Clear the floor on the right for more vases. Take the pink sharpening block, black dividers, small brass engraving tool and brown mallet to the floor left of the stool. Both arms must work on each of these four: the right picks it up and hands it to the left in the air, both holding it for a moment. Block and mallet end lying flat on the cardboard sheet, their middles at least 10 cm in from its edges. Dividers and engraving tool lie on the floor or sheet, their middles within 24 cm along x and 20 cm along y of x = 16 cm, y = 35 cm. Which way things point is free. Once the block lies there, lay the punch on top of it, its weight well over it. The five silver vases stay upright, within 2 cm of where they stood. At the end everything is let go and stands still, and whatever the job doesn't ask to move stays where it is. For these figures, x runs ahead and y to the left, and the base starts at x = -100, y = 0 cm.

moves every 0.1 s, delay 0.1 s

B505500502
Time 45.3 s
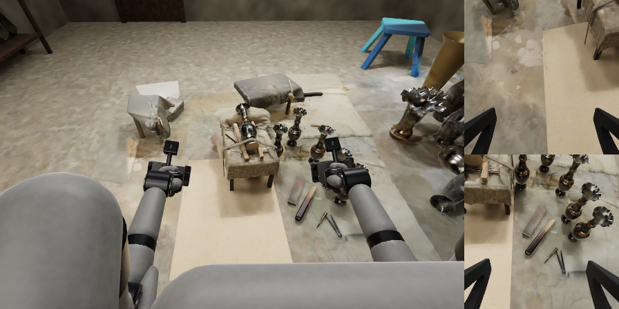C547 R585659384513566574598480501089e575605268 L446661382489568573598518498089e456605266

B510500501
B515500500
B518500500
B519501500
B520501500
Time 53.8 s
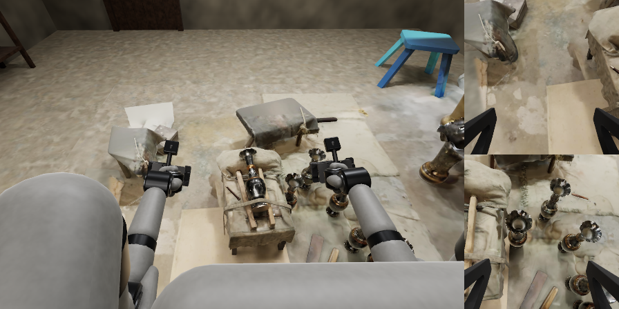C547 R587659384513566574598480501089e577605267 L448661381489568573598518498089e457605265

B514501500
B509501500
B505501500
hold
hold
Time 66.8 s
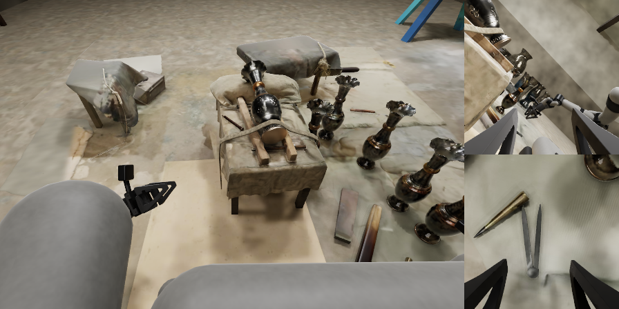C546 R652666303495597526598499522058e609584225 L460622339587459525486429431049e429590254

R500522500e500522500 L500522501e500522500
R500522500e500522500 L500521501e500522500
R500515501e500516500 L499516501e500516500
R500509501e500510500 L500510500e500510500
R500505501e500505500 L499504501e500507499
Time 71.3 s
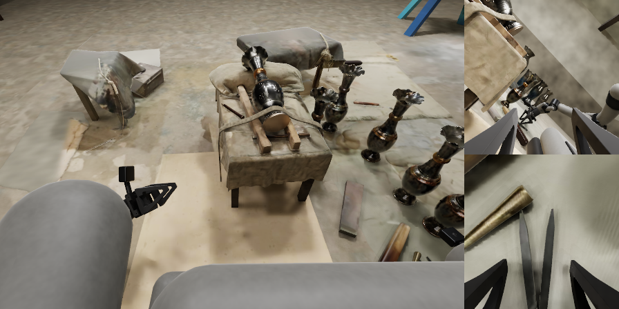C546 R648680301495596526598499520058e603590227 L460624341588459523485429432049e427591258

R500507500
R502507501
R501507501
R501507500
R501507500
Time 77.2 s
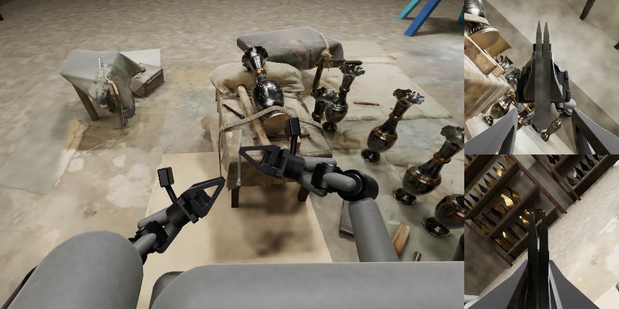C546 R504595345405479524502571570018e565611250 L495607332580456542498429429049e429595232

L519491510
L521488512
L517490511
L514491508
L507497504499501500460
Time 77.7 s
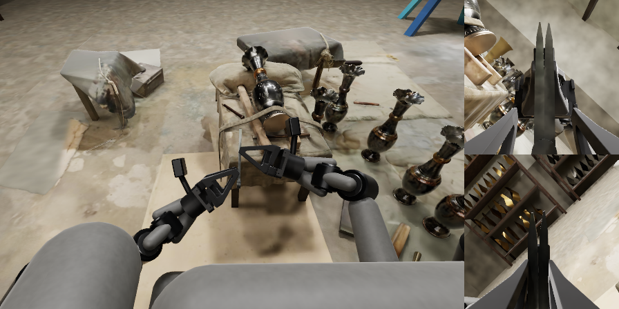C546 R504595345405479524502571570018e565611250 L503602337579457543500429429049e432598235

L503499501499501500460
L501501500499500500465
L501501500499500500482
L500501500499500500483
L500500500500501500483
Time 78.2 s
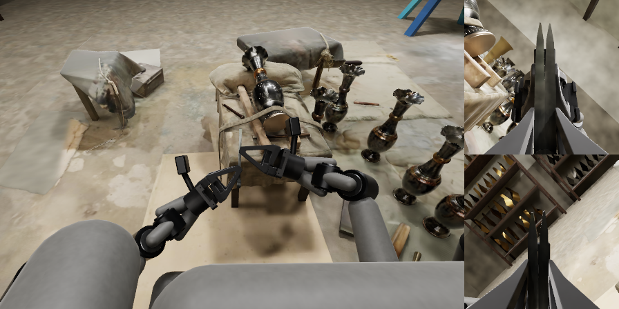C546 R504595345405479524502571570018e565611250 L505602338579457543500429430018e432598236

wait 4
R500501500500500500528
R500501500500500500528
R499501499500500500524
R500501500500500500505
R500501500
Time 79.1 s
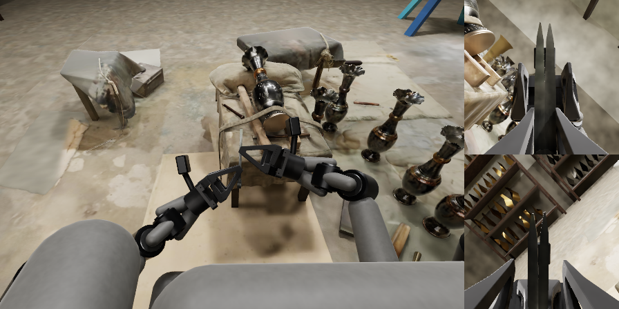C546 R504595345405479524502571570044e566611250 L505602337580457543499429430018e432598237

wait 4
R510506500499501499500 L492503502499499502490
R520511500499502498500 L484506503498498503490
R535524503496504495500 L471518507495494510490
R541534503493505493500 L464529509492492516490
R549541504491508490500 L458541511490490521490
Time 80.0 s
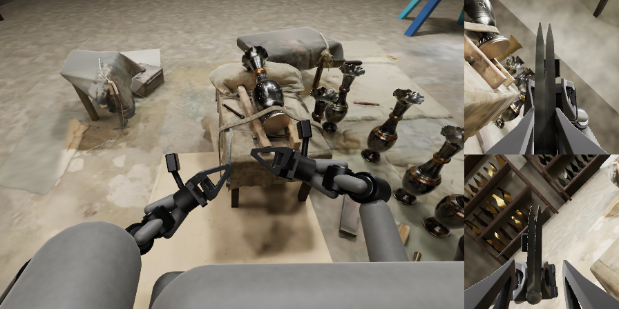C546 R514600347406485530510572569044e569611248 L497605340581466548510427432018e429595236

R552542502489509489500 L456545513489489523490
R556540499488510488500 L453551513487488525490
R558539497488511488500 L451552514487488525490
R559537493488512488500 L450552514488488525490
R559536490488513487500 L449551514489488525490e497498506
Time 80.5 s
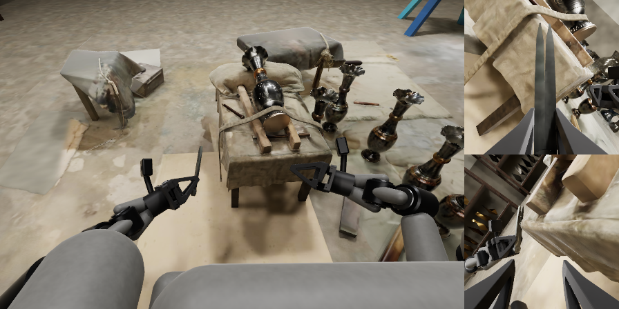C546 R542618348413510548537577551044e576609242 L474627348573510567552428454018e421588236

R560533487488514487500 L447546516490488525490e499500510
R560531485487514487500 L445543519490488524490
R560529482487514487500e509496486 L446543518490488524490
R560528481487514486500e509496486 L447543517490488524490
R559528478487515486500 L448541517489488524490
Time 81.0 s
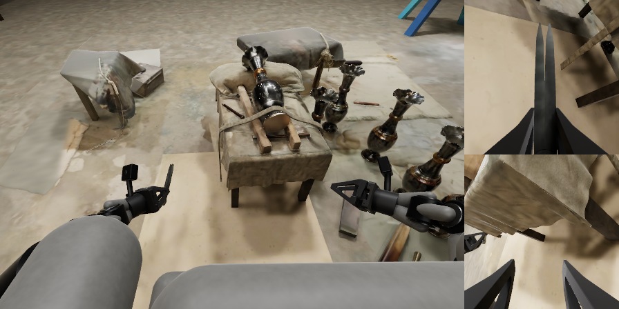C546 R573633343434540563565573522044e579608235 L447651356545550574586452481018e421587243

R559529477487516486500 L447538519489487525490
R560530475487517485500 L451534520491488524490
R559530473486518485500 L455534519492489522490
R557530472486518485500 L466534515493491517490
R556531472486519484500 L477532512494493513490
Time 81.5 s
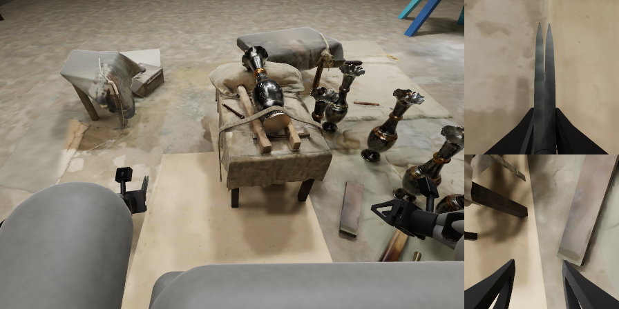C546 R604646332469568566584553485044e578607232 L421671363503574568599490506018e426591258

R553532472487519484500 L491526509497497507490
R550533472487519484500e490504502 L500520506e518510514
R546533475488519483500e490505505 L503513504e513509506
R541534477488518483500 L503511501
R528534483491515487500 L500506500501499500522
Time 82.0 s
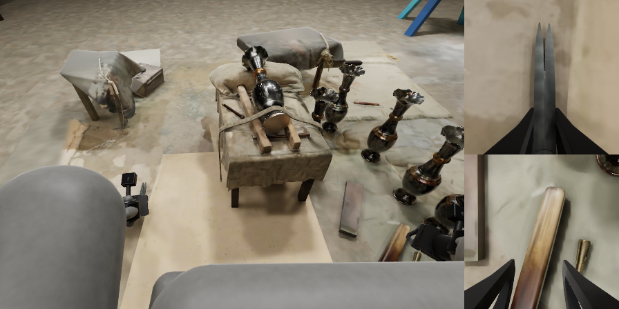C546 R631663317514585551583518447044e573609233 L418683365494577564599499511018e435594267

R522531488492512489500 L498501501501499500522
R513525493495508493500 L498499502501500500519
R507521497497505496500
R503511499499502498500
R500505501
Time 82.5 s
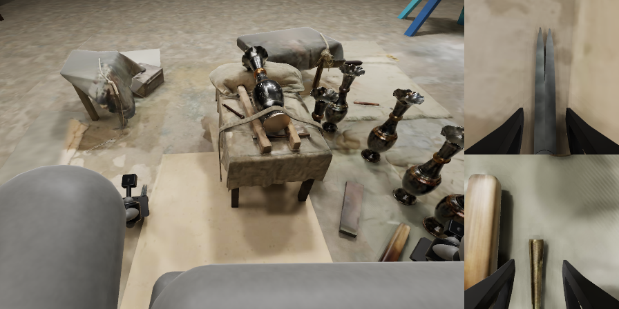C546 R640676311534586537575500434044e569611238 L417684365493577564599499511038e435595267

Re497502504
hold
R498500502
hold
hold
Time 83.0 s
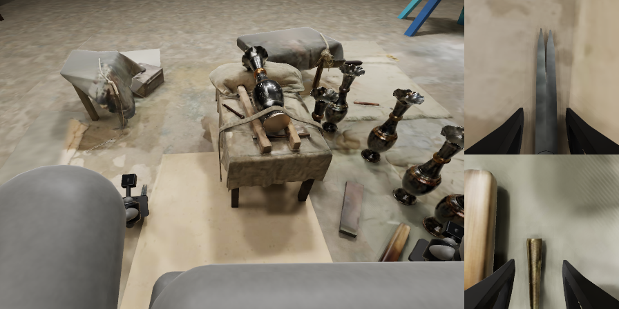C546 R640676311535586537575499433044e568611238 L417683365493576564599499511038e435595267

hold
hold
hold
hold
R501508502500502500500
R502516504500503500500
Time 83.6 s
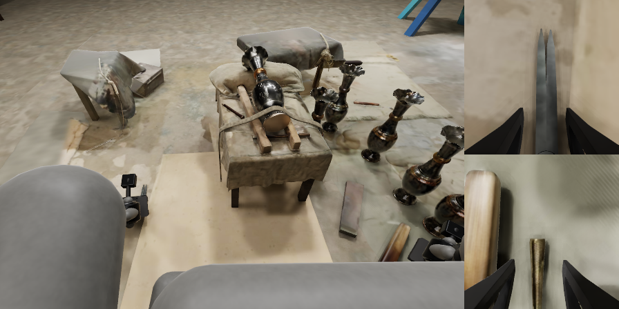C546 R639677312534586537575500434044e568611239 L417683365493576564599499511038e435595267

R502519504500503500500
R501516502
R500510502
R500507501e495502507
R500505500499501499460e495502506
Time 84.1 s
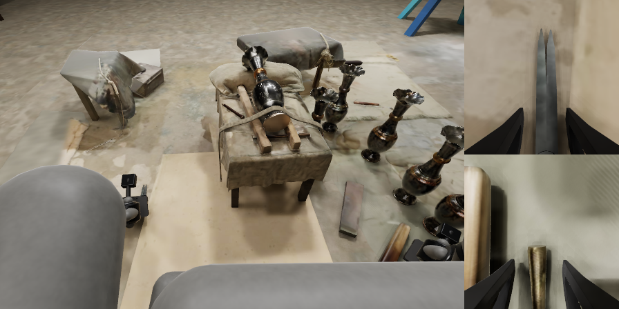C546 R640682313534587536573500431044e568611242 L417683365493576564599499511038e435595267

R498504501500501500460
R500502500500500500470
R501502500500500499485
R500502500500500500485
R501502499500501500485
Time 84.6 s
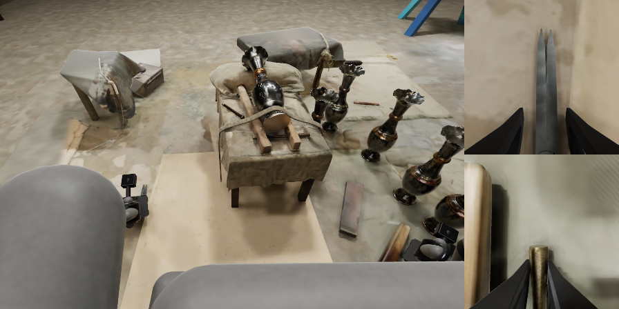C546 R640683313534587536573500431016e567611244 L417683365493576564599499511038e435595267

hold
hold
hold
hold
R497491500501498501490 L503493500500500499500
R495480500502497503490 L506485500501501498500
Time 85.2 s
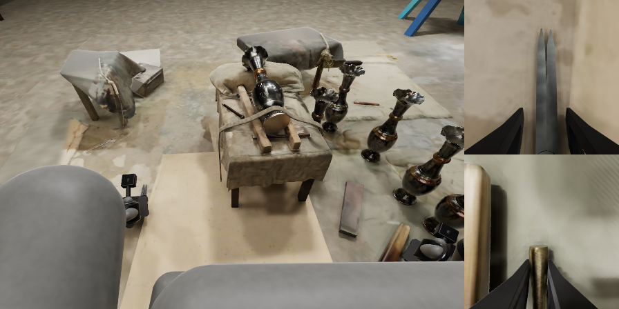C546 R640683313534587536573500431016e567611243 L417683365494576564599499511038e435594267

R488467505507492508490 L517474500502504492500
R482462506510488513490 L523473494502506487500
R473461507511485516490 L533471493503509483500
R468461510512483516490 L541470494504511481500
R463460514513482517490 L546468496505512481500
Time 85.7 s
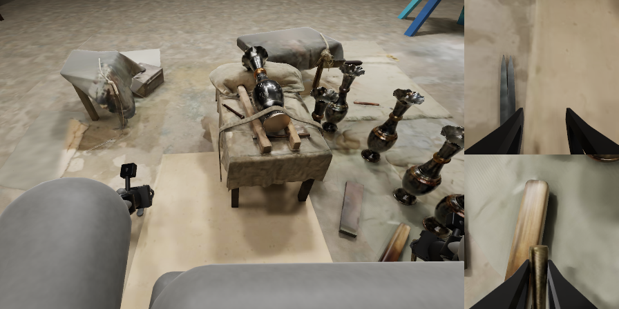C546 R630666317509584553581525447016e571610235 L429668367515571569598479500038e428592259

R461460514513482517490 L546467497506512481500
R459460515513482517490 L546467497506512481500
R456459516513482517490 L546466497506512482500
R454459517514482517490 L546465497507511483500
R452458518514482517490 L545464497508510484500e504507491
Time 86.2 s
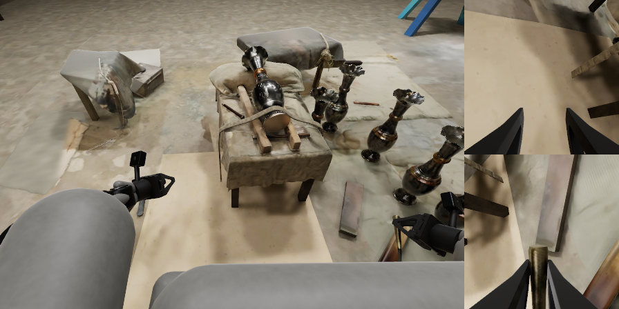C546 R610646326467565569578559482016e578607229 L452649367550551570584451476038e424590253

R449458517514483516490 L545464495508509484500e507510489
R447458517514483516490 L547463493508508483500
R443459517515483517490e509498504 L548464489509508483500
R445459517515483516490e509498506 L546464488510507483500
R445460515515484515490 L545464485510505483500
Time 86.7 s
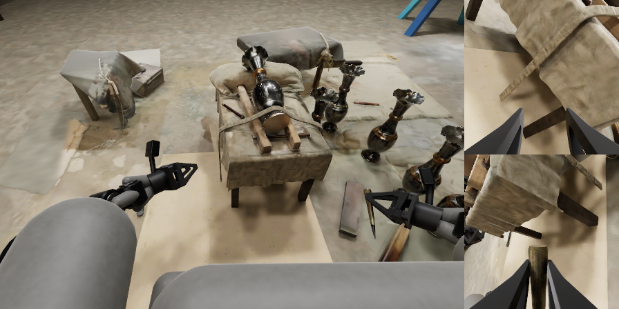C546 R584626334433532567557580519016e582605230 L473630364571524567563437455038e427594248

R444461515515484515490 L545464481509505483500
R441460514516484516490 L546467476509504482505
R441461512515485517490 L546471472509503481505
R441462510515485517490 L546476466509503481500
R441463510515485517490 L543478464509502481500
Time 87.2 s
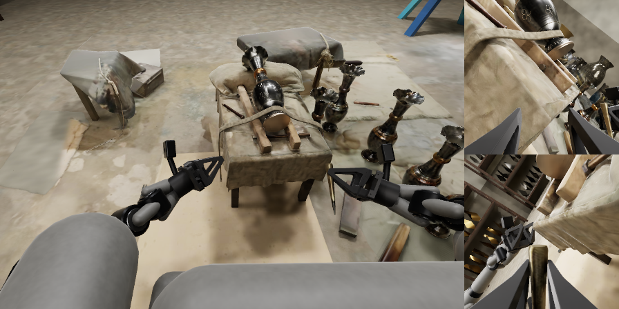C546 R556609341413496549525582551016e581607237 L494612354577490563540431439042e434600239

R444467510515486515490 L539482464508501483500
R447471509513488514490 L536486465507501484500
R455474507511490512490 L529490471505500487500
R461477507509491510490 L526492475504500488500
R472483506507494507490 L520492483504500491500
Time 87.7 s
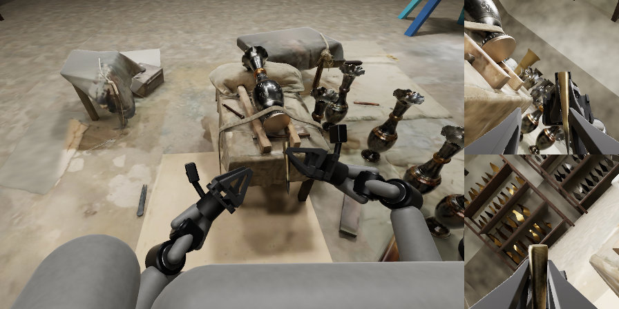C546 R529595346410466526493572569016e577608247 L511605338572463559522432430042e445605227

R479487504506495505490 L516494490502500494500
R490492501504497503490 L508497496
R496496500 L504500498
R499497499 L502500499
R499497499 L502500499
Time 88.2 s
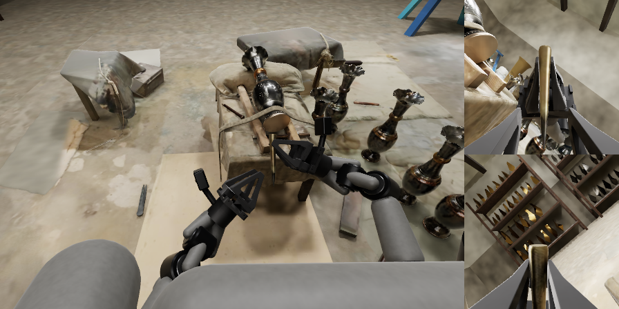C546 R522591347411459519485568572016e575609252 L515603335569456558518433428042e449606225

R499498499 L502500499
R499498499 L502500499
L502501499
hold
hold
hold
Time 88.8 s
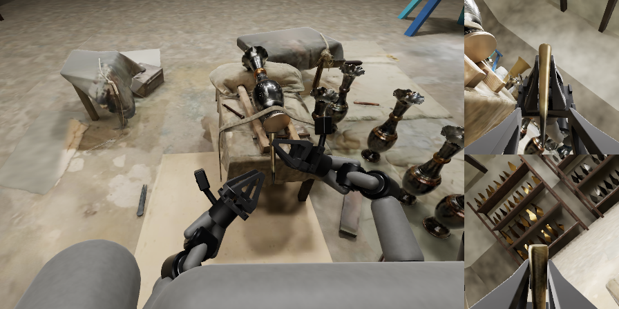C546 R522591347411459519484567573016e575609253 L516603335569456558517433428042e450606225

hold
L505497504
L510494509
L516491514
L517489518
L515490515
L511493512
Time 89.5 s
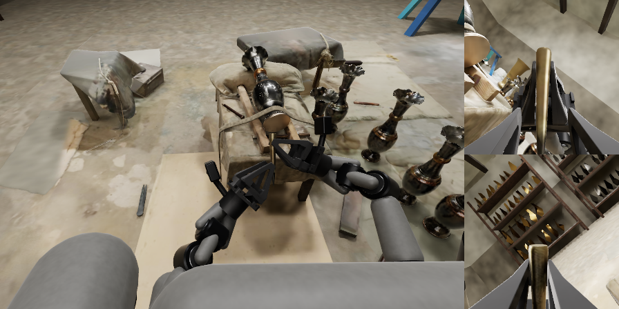C546 R522591347411459519484567573016e575609253 L522599339568455558517433428042e453608229

L506497507500501501460
L503500503500501501460e496500507
L500502502500500501472
L501502500500501500489
L501501500500501500489
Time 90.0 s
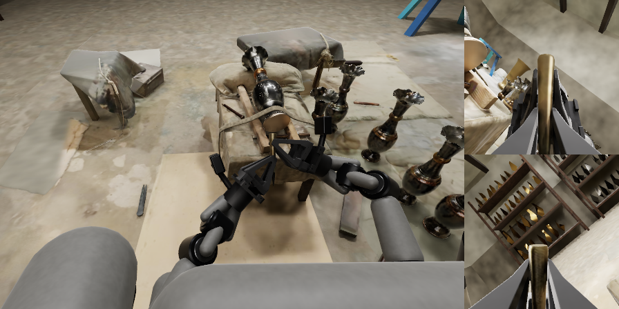C546 R522591347411459518484567573016e575609253 L524597341569455558517433428012e454609232

L501502500500501500489
hold
hold
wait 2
R500500500500500500527
R500500500500500500527
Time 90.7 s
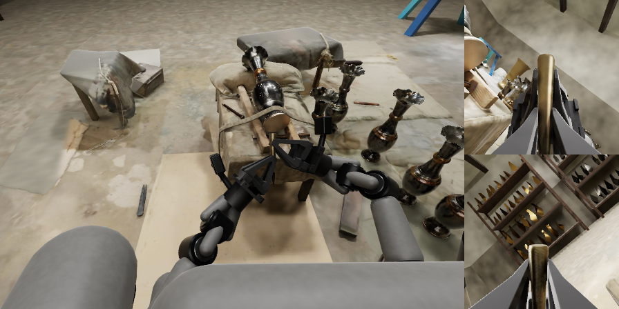C546 R522591347411459519484567573017e575609253 L524598342569455557517433428012e454609233

R500500500500500500523
R500501500500500500505
hold
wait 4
R508506499498502499500 L492501500500499501490
R517511497496503499500 L484503501499499502490
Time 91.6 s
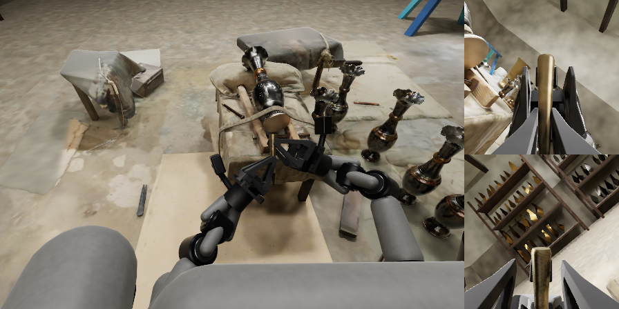C546 R522590347411459518484567573041e574609252 L524598341569456557517433428012e453608233

R530521496490508499508 L469512507497497506490
R536530495484512498508 L460522511494496509490
R539537494481516497510 L451531517492494514490
R539538494481518497506 L448536520490493516490
R541540493481519496508 L447539522489492518490
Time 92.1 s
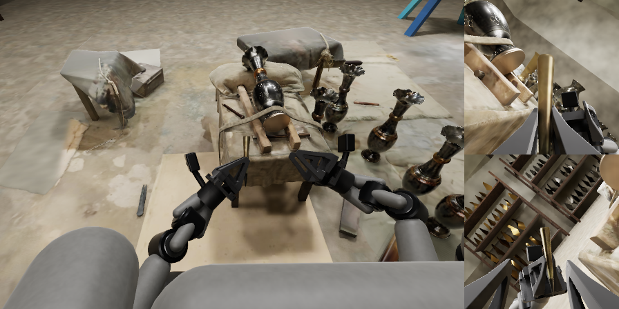C546 R538601346415468543500581559051e572610242 L506605347570470564531432434012e444605232

R542541492482520495505 L448542523488492519490
R543542491483520493507 L447542524487491521490
R543544489483519492505 L446541524487490521490
R544545487483518490507 L447542522486490522490
R545545485483517489505 L446543522486490523490
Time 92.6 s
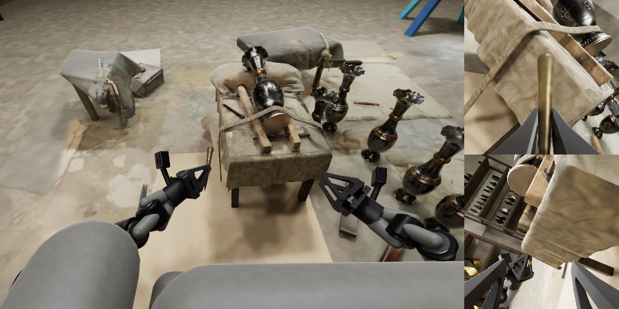C546 R560622342434496575526592528061e563612231 L481625358564508576562435455012e434600237

R544545482483515487506 L447542521486489524490
R544545480482514485500 L447542520486488524490
R541543477480511484500 L450542517486489523490
R539540475480510484500 L453543515486489523490
R536536474479508485500 L453544515486488523490
